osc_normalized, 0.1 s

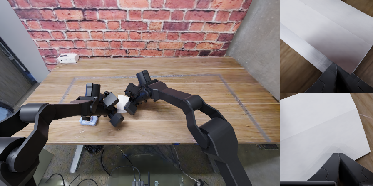R 525 95 20, 33 61 -72, 90 -42 5, 0. L 468 163 15, 50 -42 -76, -74 -66 -13, 0. Camera 83 35 547, 69 0 -72, -1 -100 -1

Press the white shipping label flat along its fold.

[-0.001, -0.003, -0.006, 0.000, 0.000, 0.000, 1.00, 0.000, 0.000, 0.000, 0.000, 0.000, 0.000, 1.00]
